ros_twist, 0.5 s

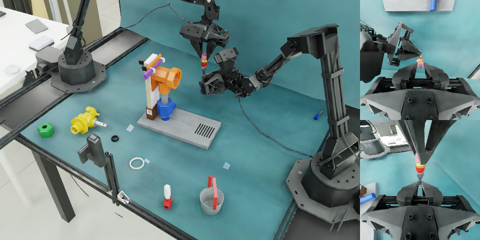R 208 36 66, 32 90 -30, 94 -34 0, 6. L 213 48 147, -2 1 -100, -13 99 1, 18. Camera -682 -439 796, 61 40 -69, 55 -84 0

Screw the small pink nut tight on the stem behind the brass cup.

right_twist: {linear: {x: -0.001, y: 0.001, z: 0.003}, angular: {x: 0.02, y: -0.01, z: 0.00}}
right_gripper: {position: 0.000}
left_twist: {linear: {x: -0.001, y: 0.000, z: -0.004}, angular: {x: -0.03, y: 0.01, z: -1.21}}
left_gripper: {position: 0.011}
